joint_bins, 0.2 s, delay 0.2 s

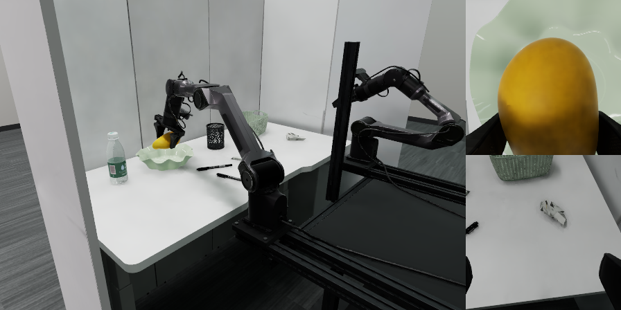R joints 0 0 -28 -8 65 4, 103 -330 236, 84 -11 -54, -11 -99 3, 99. L joints -13 138 -129 9 67 70, 546 206 100, 30 7 -95, -94 -12 -31, 65. Camera -427 862 490, 64 -68 -36, -73 -69 0

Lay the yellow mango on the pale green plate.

128 128 128 128 128 128 255 128 138 124 128 127 127 60
